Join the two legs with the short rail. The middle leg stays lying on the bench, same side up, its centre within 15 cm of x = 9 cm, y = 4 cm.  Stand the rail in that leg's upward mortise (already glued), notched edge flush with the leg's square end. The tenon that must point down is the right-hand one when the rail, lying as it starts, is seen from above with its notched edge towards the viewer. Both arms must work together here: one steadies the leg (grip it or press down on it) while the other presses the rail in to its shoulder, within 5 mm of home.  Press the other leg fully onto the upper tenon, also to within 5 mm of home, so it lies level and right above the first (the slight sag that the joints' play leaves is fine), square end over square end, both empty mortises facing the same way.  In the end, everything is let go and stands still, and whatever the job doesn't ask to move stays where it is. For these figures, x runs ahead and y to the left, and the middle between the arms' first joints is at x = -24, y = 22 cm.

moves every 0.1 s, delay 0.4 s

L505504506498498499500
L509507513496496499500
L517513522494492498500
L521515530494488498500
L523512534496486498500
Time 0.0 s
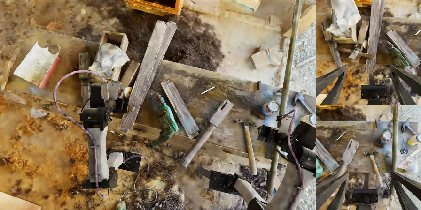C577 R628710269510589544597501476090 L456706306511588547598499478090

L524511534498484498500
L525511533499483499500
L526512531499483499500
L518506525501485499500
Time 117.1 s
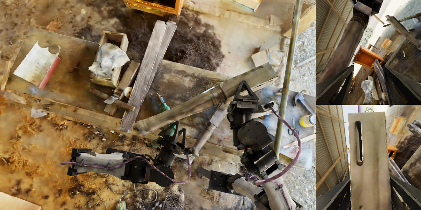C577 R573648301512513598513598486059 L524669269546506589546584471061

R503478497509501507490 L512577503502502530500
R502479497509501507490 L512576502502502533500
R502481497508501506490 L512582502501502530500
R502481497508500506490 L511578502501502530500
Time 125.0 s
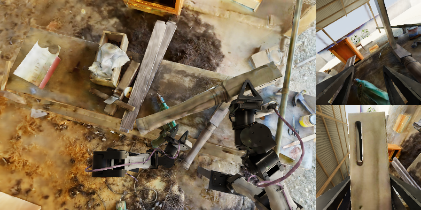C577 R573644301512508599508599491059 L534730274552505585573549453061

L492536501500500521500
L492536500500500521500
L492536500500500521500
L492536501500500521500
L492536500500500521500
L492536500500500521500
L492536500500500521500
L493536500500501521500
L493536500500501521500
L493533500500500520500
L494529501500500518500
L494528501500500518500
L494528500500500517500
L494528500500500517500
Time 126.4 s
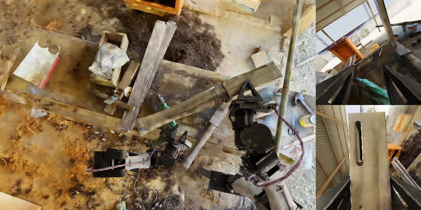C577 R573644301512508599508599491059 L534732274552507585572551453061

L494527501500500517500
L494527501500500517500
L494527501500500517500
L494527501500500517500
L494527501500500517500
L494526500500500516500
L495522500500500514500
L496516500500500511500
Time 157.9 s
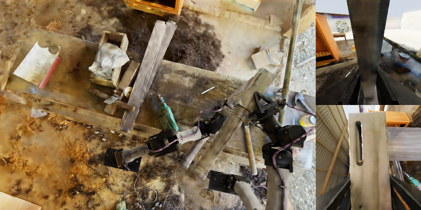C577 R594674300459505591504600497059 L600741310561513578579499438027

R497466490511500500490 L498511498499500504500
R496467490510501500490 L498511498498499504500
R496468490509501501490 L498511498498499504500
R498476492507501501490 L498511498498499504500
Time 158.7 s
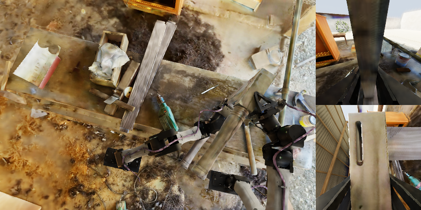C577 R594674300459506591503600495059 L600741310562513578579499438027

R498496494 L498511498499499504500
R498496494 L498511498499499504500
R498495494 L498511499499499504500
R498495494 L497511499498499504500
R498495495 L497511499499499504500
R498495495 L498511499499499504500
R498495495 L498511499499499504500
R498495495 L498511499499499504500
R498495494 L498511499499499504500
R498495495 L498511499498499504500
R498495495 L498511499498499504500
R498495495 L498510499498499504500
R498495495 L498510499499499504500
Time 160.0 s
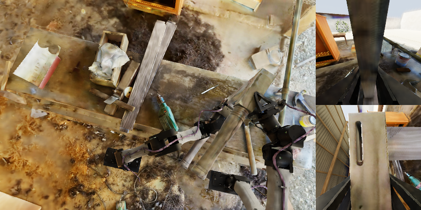C577 R594674300459506591503600495059 L600741310561513578579499438027

R498495496 L498510499499499504500
R498495496 L498510499499499504500
R498495496 L498510499499500504500
R498495496 L498510499499500504500
R498495496 L498509499499499503500
R498495496 L498510498499500504500
R498495496 L498510499499500504500
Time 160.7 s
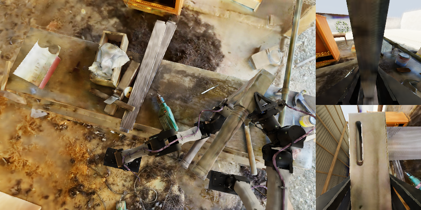C577 R594674300460506591502600495059 L600741309561513578579499438027

R498495496 L498510500499499503500
R498495497 L498509499498499503500
R497495497 L498509499498499503500
R497495497 L498509499498499503500
R499526497489500503490 L498510499498499503500
R501556496477502507490 L498509500498499503500
R503580496468503509490 L497509501498499503500
R505606498457505512490 L498509500498500503500
R505623500449505514490 L498509501498500502500
R505638499443505516490 L497509501498499502500
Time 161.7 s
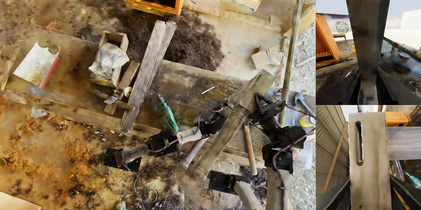C577 R594674299460505591502600495059 L600741309561513578578500438027

R504635499443505516490 L497509501498499502500
R504635498444505516490 L497509502497499502500
R504633498444505515490 L497509502497499502500
R504633498444505515490 L497509501498499502500
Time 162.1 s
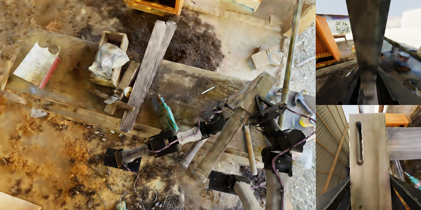C577 R595675298461504592502600496059 L600741309561513578578501438027

R504633497443504514490 L497509501498499502500
R504632496443504513490 L497509501498499502500
R504632496443504512490 L497509501497499502500
R503631495442504511490 L497509501498499502500
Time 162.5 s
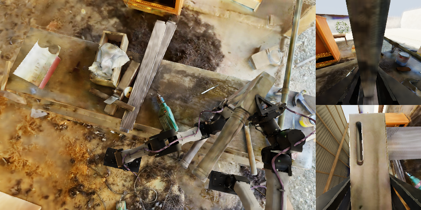C577 R595675298461504592500600496059 L600741309561513578578501438027

R503631495443504511490 L497509501498499502500
R504631495443504511490 L497509501498499502500
R503631493444504511490 L497509500498499502500
R503631493444504511490 L497509500498499502500
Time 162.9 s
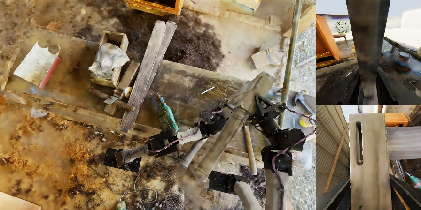C577 R595675298461505592500600495059 L600741309561513578578501438027

R504632494445505512490 L497509500498499502500
R504633495446505513490 L497509500498499502500
R504633495446505514490 L497509501498499502500
R504633496447505515490 L497509500498499502500
R504634496447505515490 L497509500498499502500
R504632496447505515490 L497509500498499502500
R504629495447504515490 L497509500498499502500
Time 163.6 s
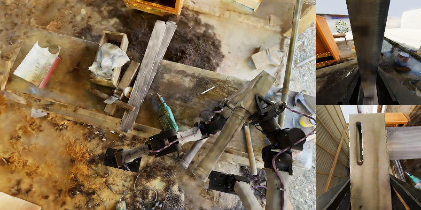C577 R595675299461505592500600494059 L600741309562513578578501438027

R504629495446504514490 L497509500498499502500
R504630495446504514490 L497509500498499502500
R504629495446504514490 L497509500498499502500
R504629495446504514490 L497509500498499502500
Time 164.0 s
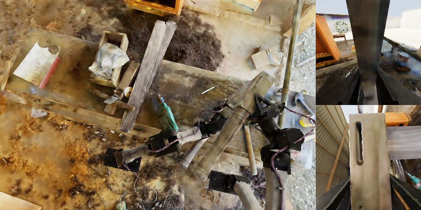C577 R595676299461504592499600495059 L600742309562513578578501438027

R504629495446504514490 L497509500498499502500
R504629495446504514490 L497509500498499502500
R502598497459503510490 L497509500498499502500
R500566498472501506490 L497509500498499502500
R499542499481500503490 L497509500498499502500
R497521502490499500490 L497509501498499502500
R496507503495498498490 L497509501498499502500
R496496505500498497490 L497509501498499502500
R496497506500498497490 L497509501498499502500
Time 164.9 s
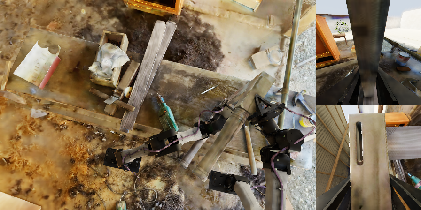C577 R595676298461503592499600496059 L600742309562513578578501438027

R496498505500498497490 L497509501498499502500
R496498505500498497490 L497509500498499502500
R497498504500498497490 L498509500498499502500
R497498504500498497490 L497509500498499502500
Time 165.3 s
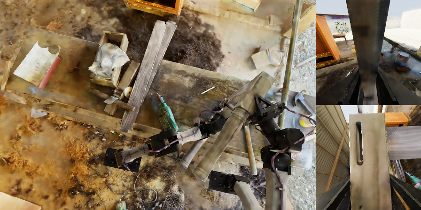C577 R595676299461504592499600495059 L600742309562513578578501438027

R497498504500498497490 L498509500498499502500
R497498504500498497490 L498509500498499502500
R497499504500498497490 L498509500498499502500
R497498504501498497490 L498509500498499502500
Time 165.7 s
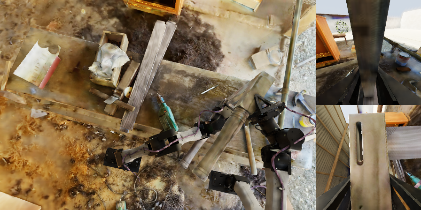C577 R595676299461505592499600494059 L600741309562513578578501438027

R497498503501498497490 L498509500498499502500
R497499504500498497490 L497509500498499502500
R497499503501498497490 L498509500498499502500
R497499504501498497490 L498509500498499502500
R497499504500498497490 L497509500498499502500
R497499504500498497490 L498509500498499502500
R497498503501498497490 L498509500498499502500
R497499503501498497490 L498509500498499502500
R497498503501498497490 L498509500498499502500
R497499503501498497490 L498509500498499502500
R497499503500498497490 L498509500498499502500
R497499503501498497490 L498509500498499502500
R497499504501498497490 L498509500498499502500
R497498503501498497490 L498509500498499502500
R497499503500498497490 L498509500498499502500
R497499503500498497490 L497509500498499502500
R496495503502498496490 L498502500498499500500
R496492503504498495490 L498495500499499498500
R496487502507498494490 L498485500500499495500
R495482501509498492490 L499476500501500492500
R494480501511498491531 L499468499502500489500
R494476500513498490531 L499460499503500487500
R495475500513498489527 L499461499502500487500
R495471499516498487500 L500460501502500487500
R496469496517497487500 L500460501502500487500
R497468493518497487500 L500460501502500487500
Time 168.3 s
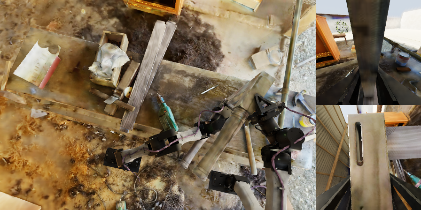C577 R595677299461506592498600493075 L600741309561512578578501438027

R502469480518497487500 L500461501502500487500
R507470466518497487500 L500461501502500487500
R504471465517496486500 L500461501502500487500
R501474465516495486500 L500460501502500487500
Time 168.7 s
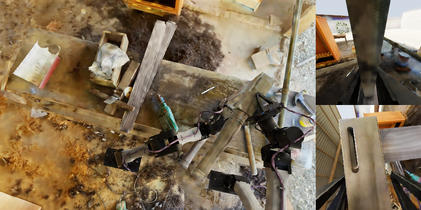C577 R595678299461508592496599490088 L600742309561512578579501438027

R499480470513494487500 L500461501502500487500
R501485472512494487500 L500461501502500488500
R498484475512494487500 L500461501502500488500
R493482482512493486500 L500461501502500487500
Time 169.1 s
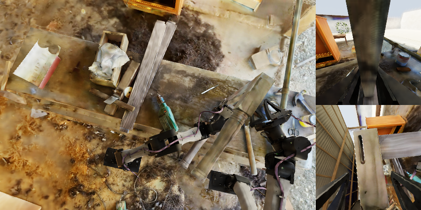C577 R600675291465505593495600493088 L600742309561512578579501438027

R492483485512493486500 L500461501502500488500
R493483487512493486500 L500461501502500488500
R495483486512495486500 L500461501502500487500
R494482486513495485500 L500461501502500487500
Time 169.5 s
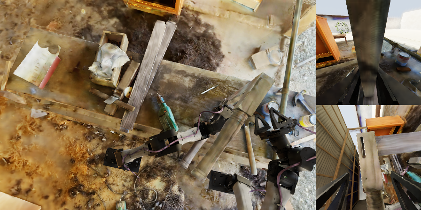C577 R604676284465505594493599492088 L600742309561512578579501438027

R494483487513494485500 L500461501502500488500
R495483488512494485500 L500461501502500488500
R495484489512495485500 L500461501502500488500
R493483491512495485500 L500461501502500487500
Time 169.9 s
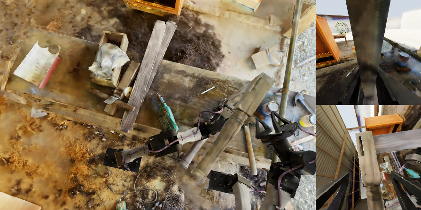C577 R605676280464506593491599490088 L600742309561512578579501438027

R491481493513494484500 L500461501502500487500
R491481495514494483500 L500462501502500488500
R492481497514495483500 L500462501502500488500
R493481497514496483500 L500462501502500488500
